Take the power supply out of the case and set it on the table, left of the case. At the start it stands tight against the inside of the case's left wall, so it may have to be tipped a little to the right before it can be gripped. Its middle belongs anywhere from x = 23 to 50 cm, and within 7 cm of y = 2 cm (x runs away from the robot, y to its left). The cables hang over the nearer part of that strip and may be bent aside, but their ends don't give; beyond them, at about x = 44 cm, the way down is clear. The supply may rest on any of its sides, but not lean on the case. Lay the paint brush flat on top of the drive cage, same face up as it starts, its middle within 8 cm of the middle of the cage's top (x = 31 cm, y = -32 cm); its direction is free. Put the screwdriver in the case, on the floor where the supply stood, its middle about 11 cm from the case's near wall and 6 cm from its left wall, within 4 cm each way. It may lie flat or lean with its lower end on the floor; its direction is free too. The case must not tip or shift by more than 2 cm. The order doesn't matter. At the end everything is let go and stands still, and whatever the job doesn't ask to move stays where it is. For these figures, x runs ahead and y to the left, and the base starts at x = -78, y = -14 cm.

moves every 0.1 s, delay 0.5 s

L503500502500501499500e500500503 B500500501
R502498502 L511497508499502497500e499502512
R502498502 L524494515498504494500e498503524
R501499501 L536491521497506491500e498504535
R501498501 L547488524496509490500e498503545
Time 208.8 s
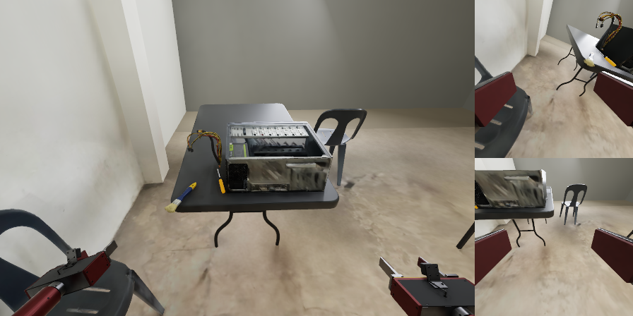C532 R605637342498535594600500502092e623655209 L398650358501537593594467512091e406663223 E500532

R501498502 L556484525495511490500e497500554
L563479524493513490500e496497564
L567475520491515493500e496491571
L567472514490516496500e497484576
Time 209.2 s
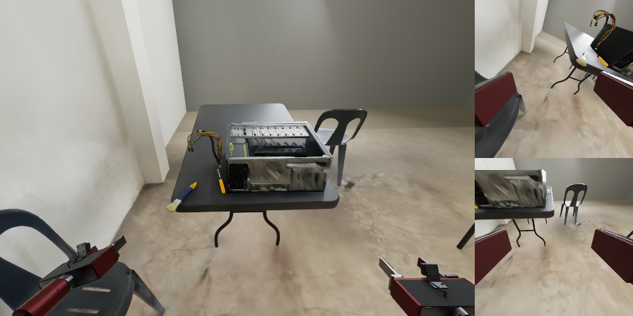C532 R605637342498535593600501502092e623655209 L408649364511539591591458507091e405663233 E500532

L564471507489516500500e496477577
L556471499489515505500e496469577
L544472494490513510500e496462575
L530474491490511514500e496454572
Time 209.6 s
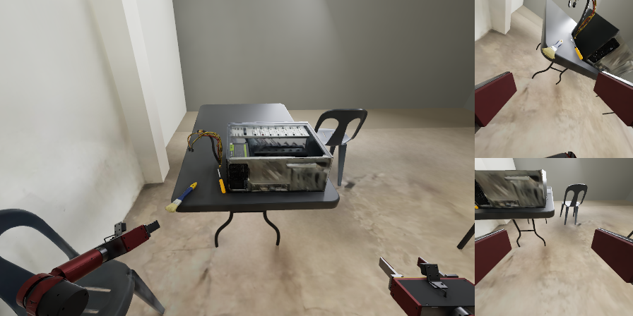C532 R605637342498535594600501502092e623655209 L436642374535547581584445495091e404661258 E500532

L516474490491508518500e497448569
L501474490493505521500e497443562
L487473492496501524500e497440555
L477471495498498525500e498439547
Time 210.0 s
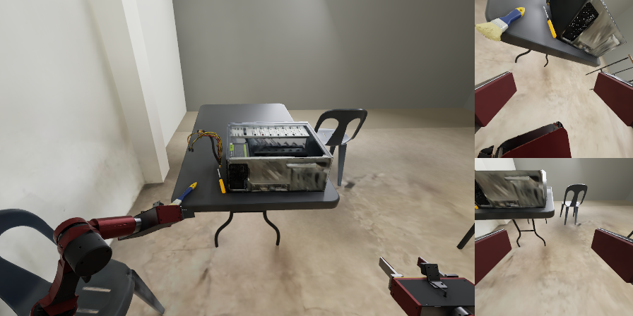C532 R605637342498535594600501502092e623655209 L462632373548563561584448486091e402649290 E500532

L470468497500496524500e498440539
L465465499501494523500e498442532
L464464500503492521500e498446525
L468465499504492518500e499454518
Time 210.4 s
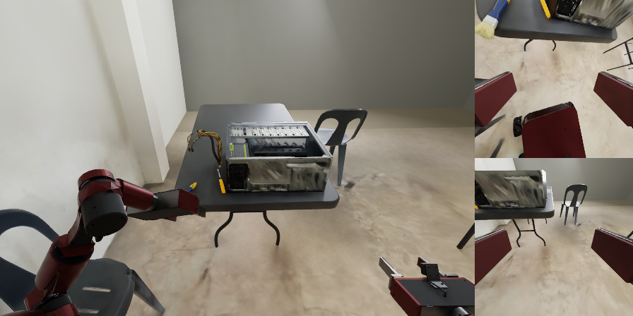C532 R605637342498535594600501502092e623655209 L464624369534581548594470484091e401630314 E500532

L473468500504494514500e499462513
L480475500503495510500e499473508
L488485500502497506500e500484505
L496493500e500494502
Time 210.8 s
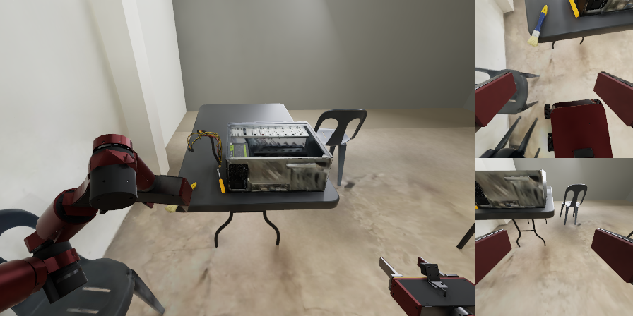C532 R605637342498535594600501502092e623655209 L451612367499588548600505492091e400606330 E500532

L499497500
hold
hold
hold
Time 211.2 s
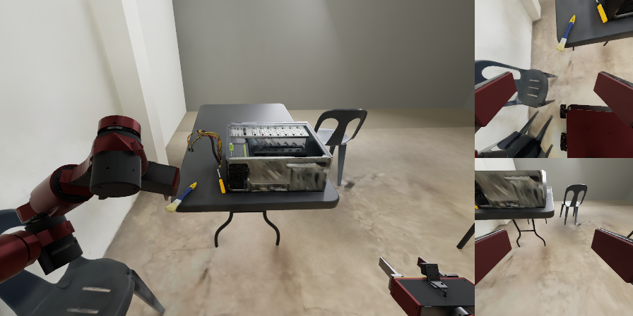C532 R605637342498535594600501502092e623655209 L441600366478583550597525501091e399591335 E500532

B504498500
B509495500
B513492500
B515490500
B516489500
B516489500
B517489500
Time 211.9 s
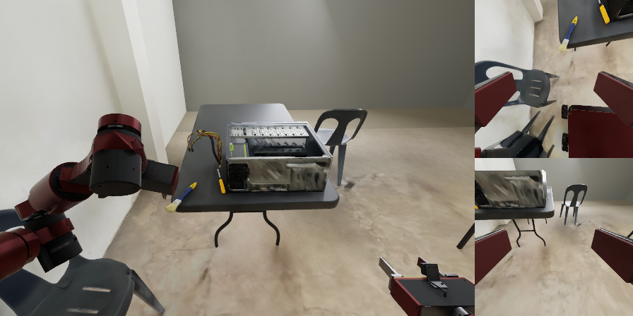C532 R605637342498535594600501502092e623655210 L441600367477583550597526501091e400590336 E500532

B517489500
B517489500
B517489500
B516489500
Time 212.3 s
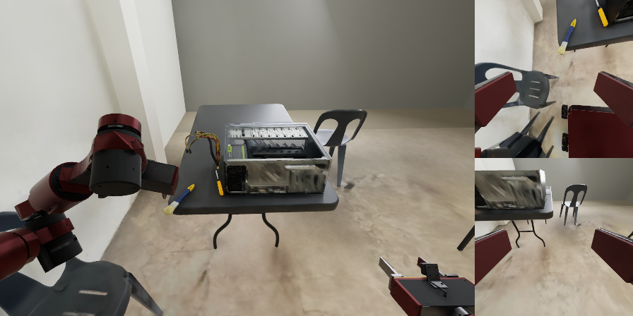C532 R606633338499535594600501501092e622651206 L442596365478583551597526500091e400586334 E500532

B516489500
B516490500
B516490500
B517489500
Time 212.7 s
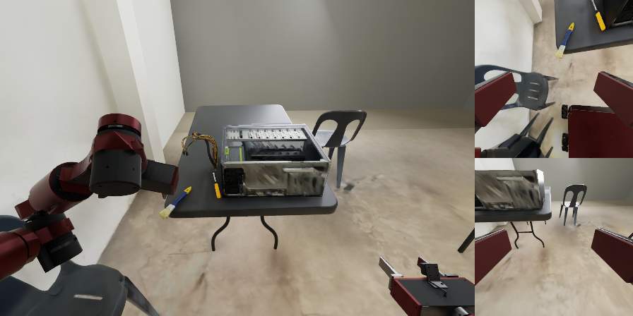C532 R602629337499535594600501501092e618647204 L438592363478583551597526500091e396582333 E500532

B517489500
B517489500
B517489500
B516489500
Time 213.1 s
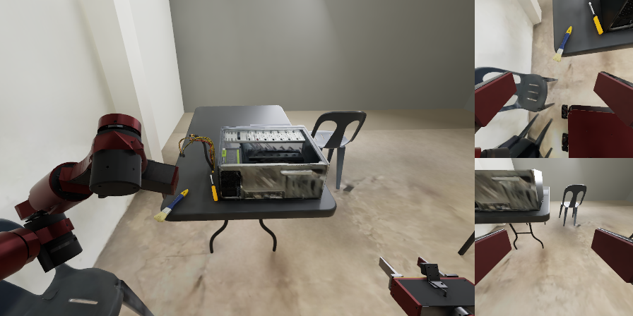C532 R605636339499535594600501500092e620654206 L441599366478583551597526500091e399589336 E500532

B516489500
B516489500
B516489500
B517489500
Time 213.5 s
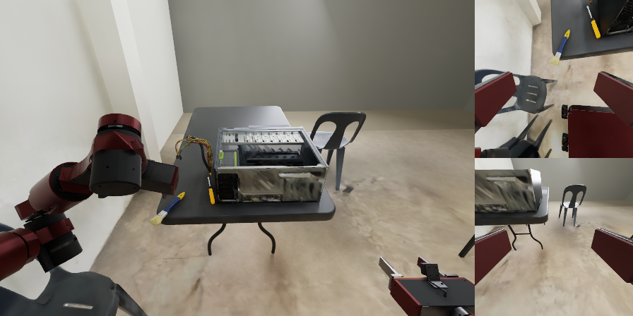C532 R605635340498535594600501502092e623654208 L441598364477583550597526501091e400588334 E500532

B517489500
B517489500
B517489500
B516489500
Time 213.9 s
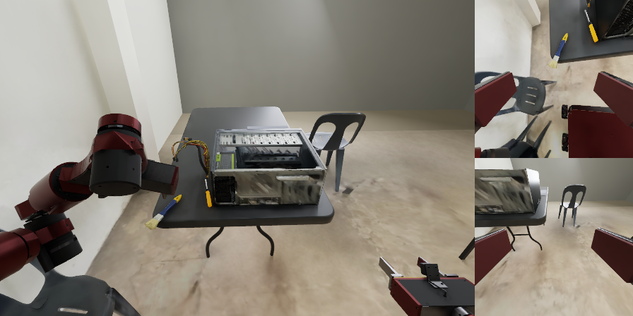C532 R606633339498535594600501502092e623651206 L442596364477583550597526501091e400586334 E500532

B516489500
B516489500
B516489500
B517489500
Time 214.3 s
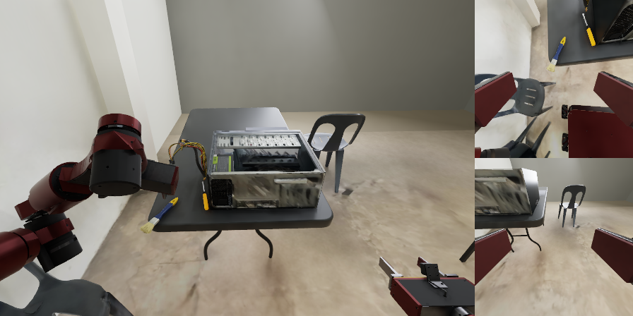C532 R603632342499535594600501501092e620650210 L439595369478583551597526500091e398585338 E500532

B517489500
B517489500
B517489500
B516489500
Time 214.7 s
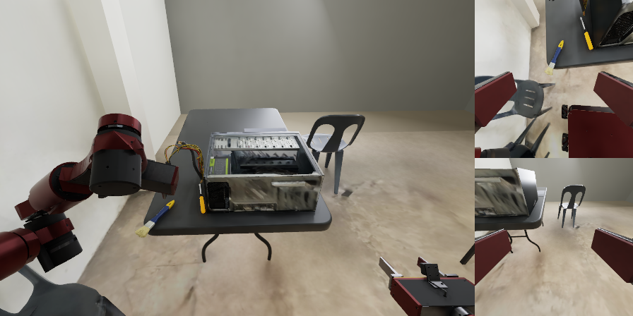C533 R610635341497535594600501503092e628653209 L445598364477583550597526502091e404588333 E500532

B516489500
B516490500
B516490500
B517490500
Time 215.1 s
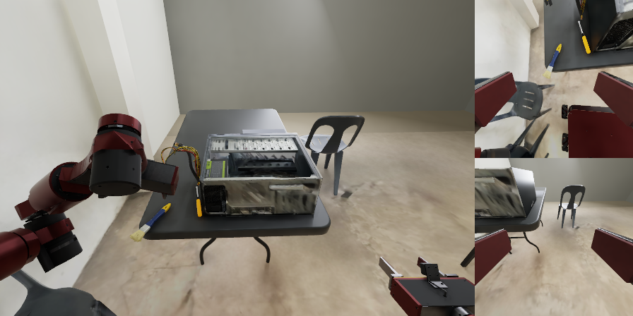C532 R605634340499535594600501501092e620652207 L440597367478583551597526500091e399587337 E500532

B517489500
B517489500
B517489500
B516489500
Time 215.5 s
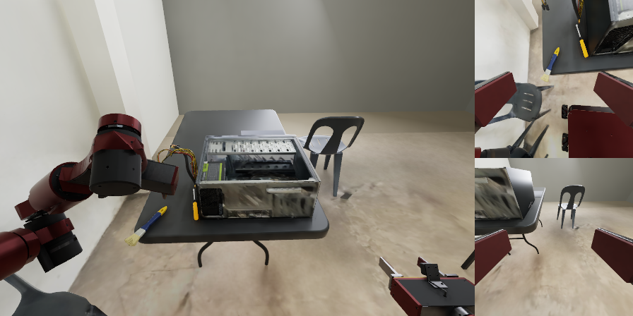C533 R608637338498535594600501502092e625655206 L444600364477583550597526501091e403590333 E500532

B516489500
B516489500
B516489500
B517489500
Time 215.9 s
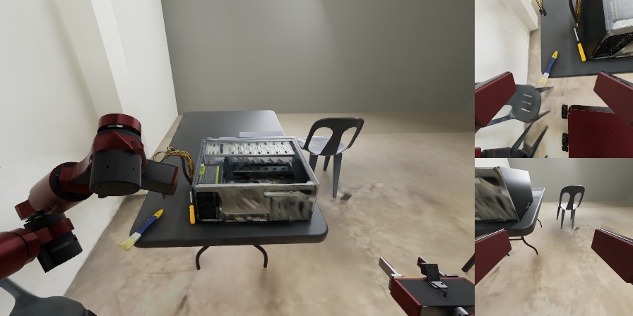C533 R604636339498535594600501502092e621654206 L440599364477583550597526501091e399589334 E500532

B517489500
B517489500
B517489500
B516489500
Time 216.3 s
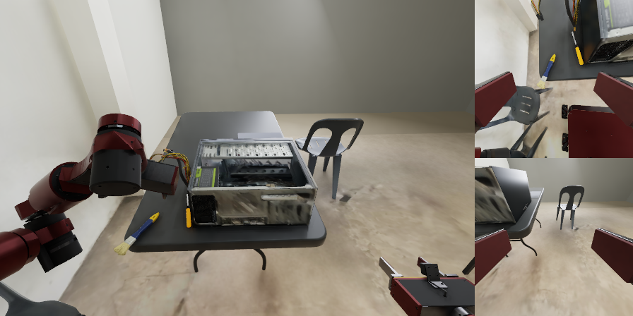C532 R604634338499535594600501501092e620652206 L440597365478583551597526500091e399587335 E500532

B516489500
B516489500
B516489500
B517489500
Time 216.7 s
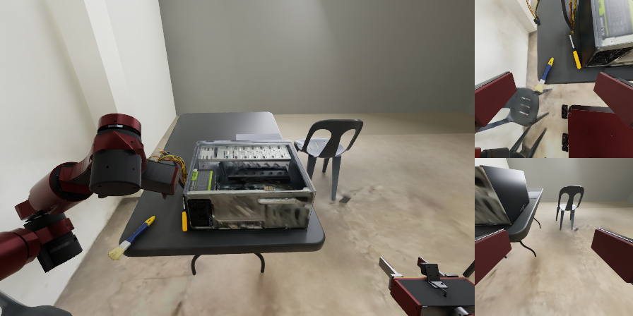C533 R606634337498535594600501502092e623653204 L441597362477583550597526501091e400587332 E500532

B517489500
B517489500
B517489500
B516489500
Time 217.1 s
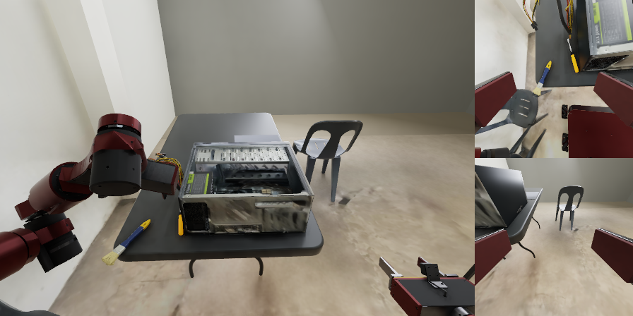C532 R602637341500535594600501499092e616655208 L439600370478583551597526499091e397590340 E500532

B516489500
B516489500
B516489500
B517489500
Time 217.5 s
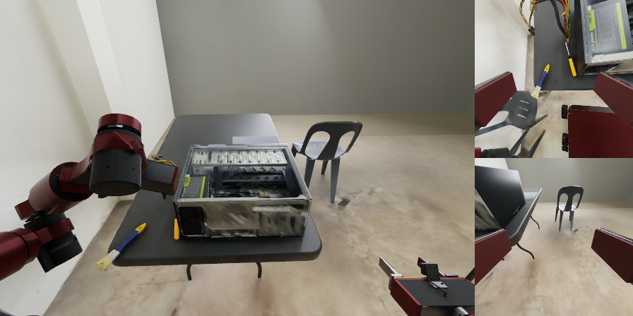C532 R605634340498535594600501502092e623652208 L441597365477583550597526501091e400587334 E500532

B517489500
B517489500
B517489500
B516489500
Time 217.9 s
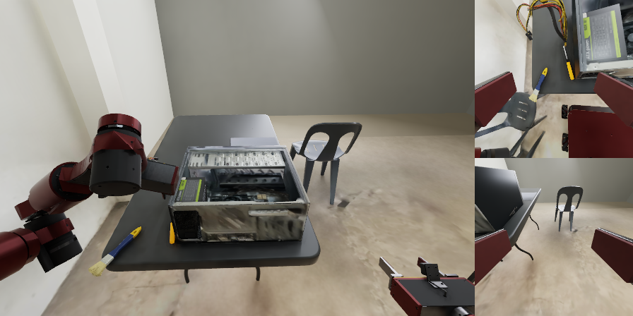C532 R605633334498535594600501501092e621651201 L440596359477583550597526500091e399586329 E500532

B516489500
B516490500
B517490500
B517489500
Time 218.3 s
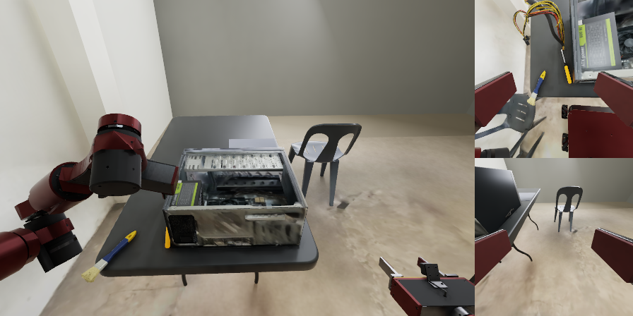C532 R604636339499535594600501501092e620655207 L440600366478583551597526500091e398590336 E500532

B517489500
B517489500
B516489500
B516489500
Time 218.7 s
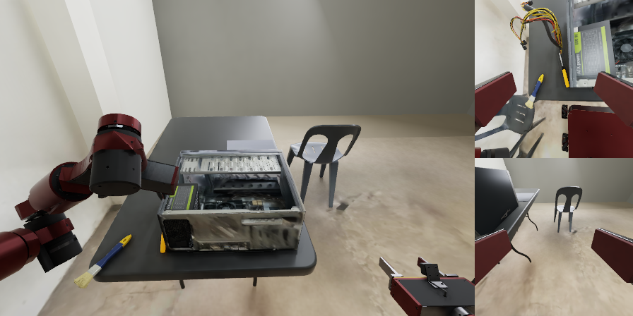C533 R605636337499535594600501501092e622655204 L441600363477583550597526500091e399590332 E500532

B516489500
B516489500
B517489500
B517489500
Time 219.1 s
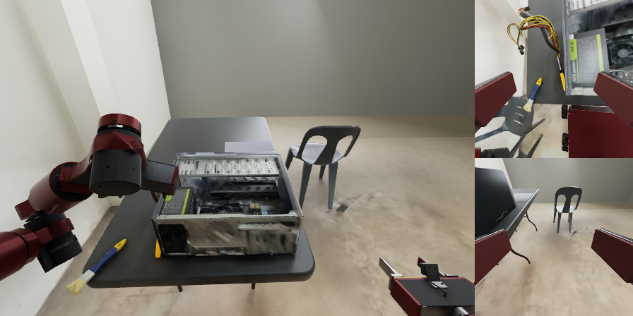C532 R606634340499535594600501501092e622653207 L442598366478583551597526500091e400588336 E500532

B517489500
B517489500
B516489500
B516489500
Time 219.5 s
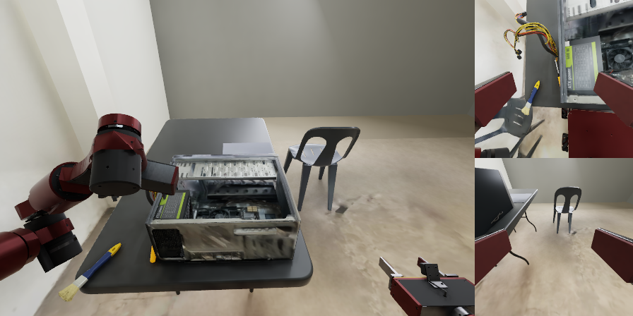C533 R603635338499535594600501501092e619654205 L439598364478583551597526500091e397588334 E500532

B516489500
B516489500
B517489500
B517489500
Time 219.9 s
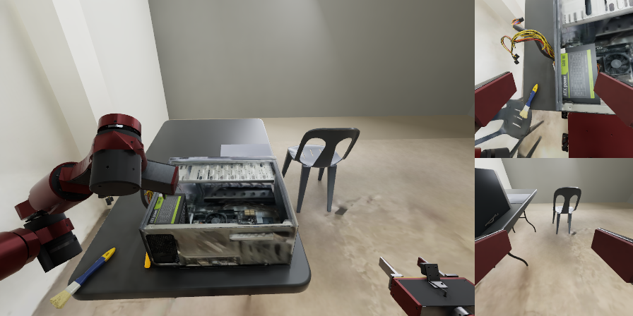C533 R605634336500535594600501500092e619653204 L441598365478583551597526499091e399588335 E500532

B517489500
B517489500
B512492500
B508495500
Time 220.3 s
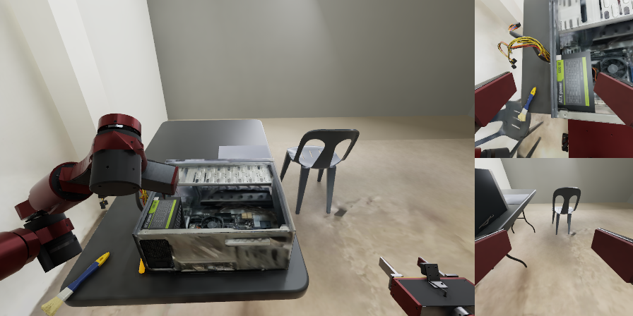C532 R606634339498535594600501502092e622652207 L441597365477583550597526501091e400587334 E500532

hold
hold
hold
hold
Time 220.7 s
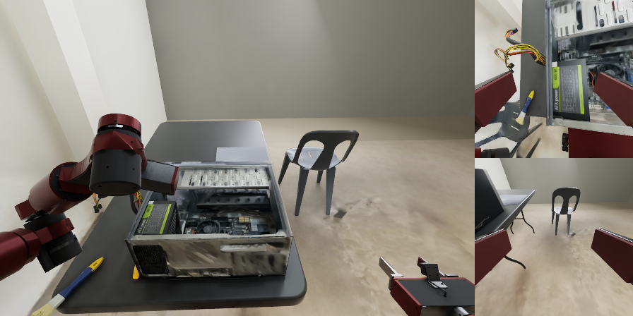C532 R605632339499535594600501501092e620651206 L440596366478583551597526500091e399586335 E500532

L499510499e502514496
L496531496501499500500e505542487
L492547491500498500500e507561478
L493539489499498500500e506549479
L497517494e502521490
L499504499
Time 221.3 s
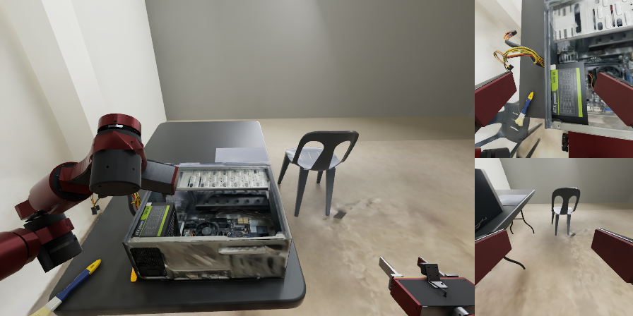C532 R608631339499535594600501501092e624650207 L444595366477583551597526500091e403587335 E500532

hold
hold
hold
L501500499500500500482
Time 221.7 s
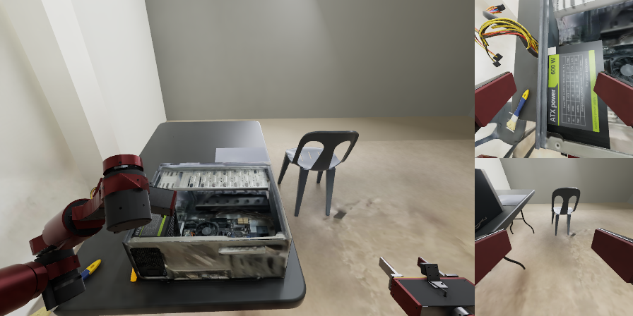C532 R608631339499535594600501501092e624650207 L441610363476583550596526503091e405604329 E500532

L503501499500500500482
L503502500500499500495
L502501499
L501502499
L501503500e504507496
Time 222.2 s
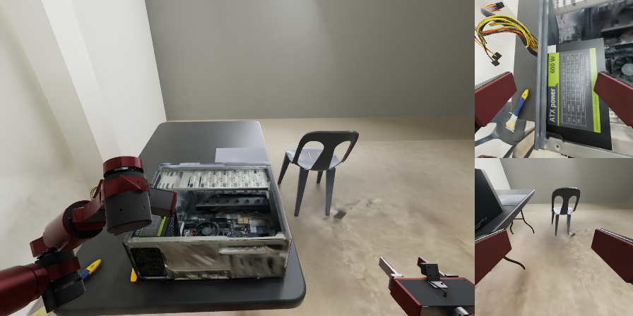C532 R608631339499535594600501501092e624650207 L441610363476583550596526503078e405605328 E500532

L500502500e505507496
L500502499
L500503500
L501502500
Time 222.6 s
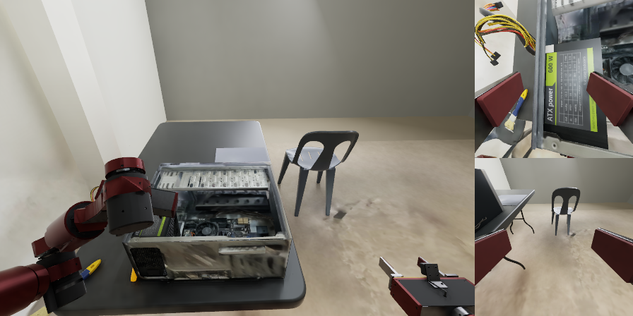C532 R608631339499535594600501501092e624650207 L442611363476583550596526503074e406606328 E500532

L500502499
L500503499
L500502500e505507496
L500502500e506508495
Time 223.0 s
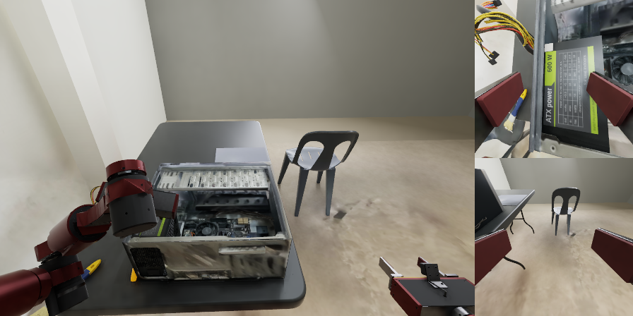C532 R608631339499535594600501501092e624650207 L442612363476583550596526504074e407607327 E500532

L501503499
L500500500
L500500500
hold
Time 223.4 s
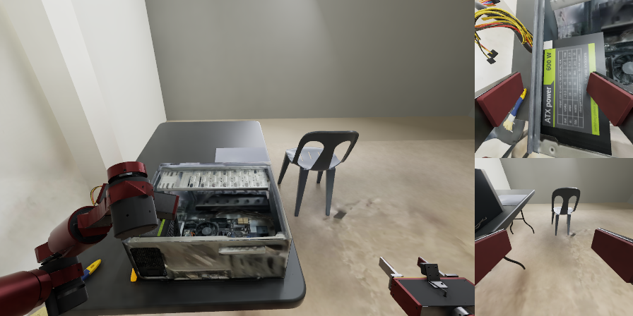C532 R608631339499535594600501501092e624650207 L442612363476583550596526503074e407608326 E500532

hold
L501501500500501500500
L501501501500502500500
L503501500
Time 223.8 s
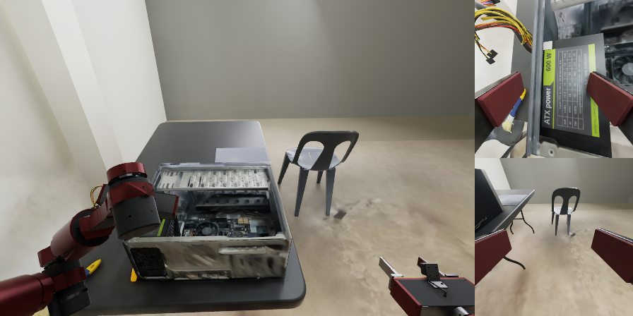C532 R608631339499535594600501501092e624650207 L442613363476583551597526504073e408610325 E500532

L506501499
L508501500
L508501500e513505497
L509500500e514506496
L509501499
L509501499500501499500
L508501500
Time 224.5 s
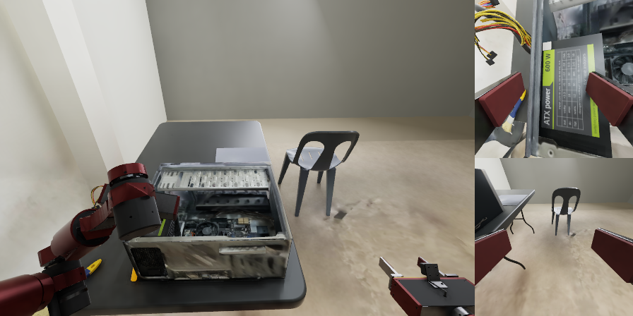C532 R608631339499535594600501501092e624650207 L443613363476582551596526503072e409610325 E500532

L505501500499500499500
L504502499499500496500e506508494
L504503499500501494500e505512492
L505505499500500493500
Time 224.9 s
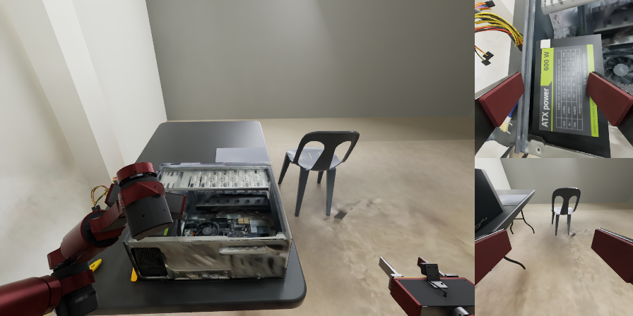C532 R608631339499535594600501501092e624650207 L447613363477582552597525503072e414611324 E500532

L505505499500500492500
L503505499500501492500
L502504500500500492500
L503502500500500495507
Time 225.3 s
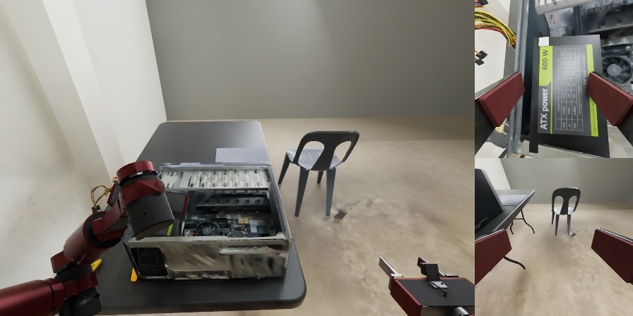C532 R608631339499535594600501501092e624650207 L449613363481584551598521503072e415613323 E500532

L503501499499500499507
L503501499499500499500
L504500500e507504496
L504500500500500499506e507504496
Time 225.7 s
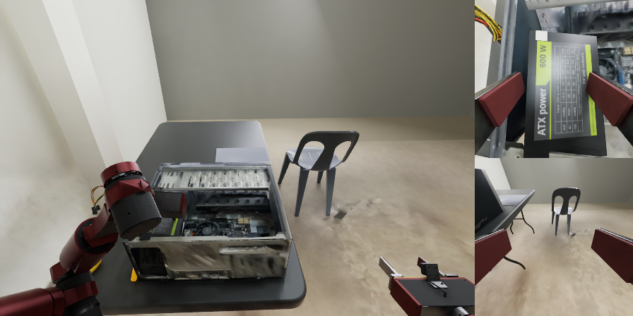C532 R608631339499535594600501501092e624650207 L451615363493585552600507502072e415617320 E500532

L504501499500500499506
L503501499
L503500500500500499500
L503500500
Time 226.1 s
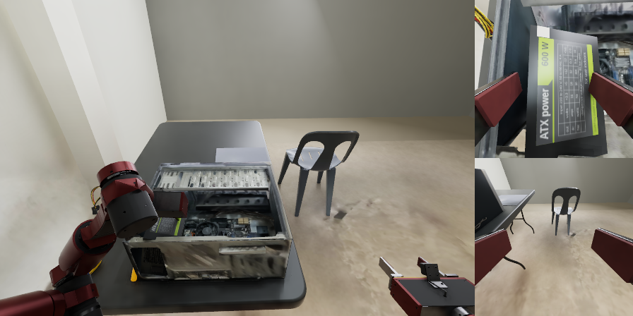C532 R608631339499535594600501501092e624650207 L452615364495585552600505502079e415618319 E500532

L503501500500500499506
L503501500500500499506
L504501499
L504500499
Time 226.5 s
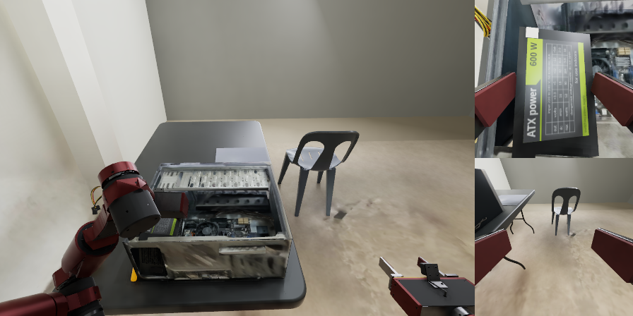C532 R608631339499535594600501501092e624650207 L452615363494586551600505502085e417619319 E500532

L502500500
Le505502497
Le505502497
hold
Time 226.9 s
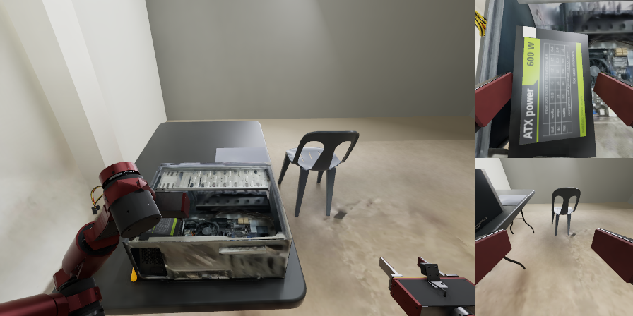C532 R608631339499535594600501501092e624650207 L453616363495586551600504502091e417619318 E500532

hold
hold
L500501500500499503500
L500503500500499507500
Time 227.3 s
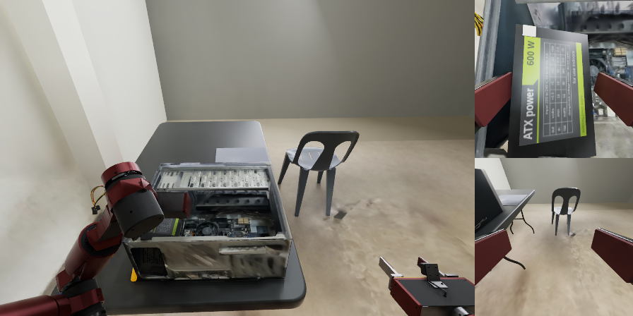C532 R608631339499535594600501501092e624650207 L454616363496586551600504502091e418620318 E500532

L501503500500499507500
L501501500500500505500
L500501500500500505500
L500502500500500507500
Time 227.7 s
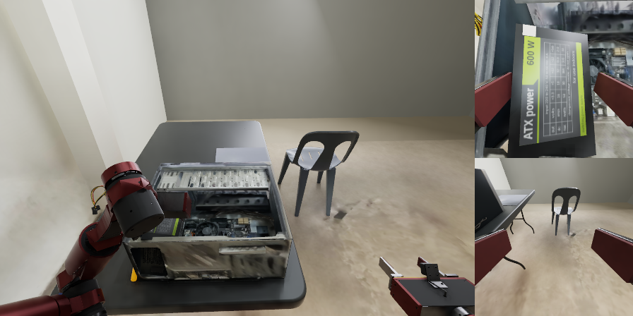C532 R608631339499535594600501501092e624650207 L454616363495586551600505502091e419619318 E500532

L500502500499500506500e510501497
L500502500499500503500e510504495
L500503500
L499503500500500501500
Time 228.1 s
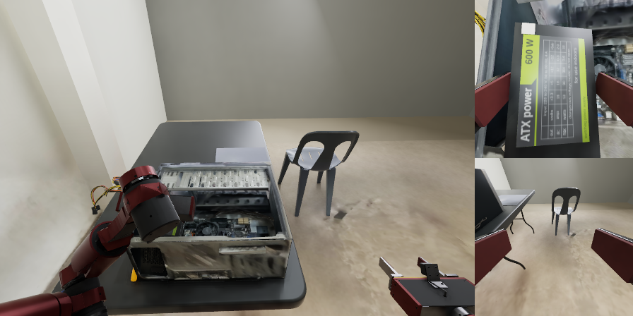C532 R608631339499535594600501501092e624650207 L454617363486585551599514503091e420618319 E500532

L499503500
L500502500
L500502500e507506494
L500503500e508507492
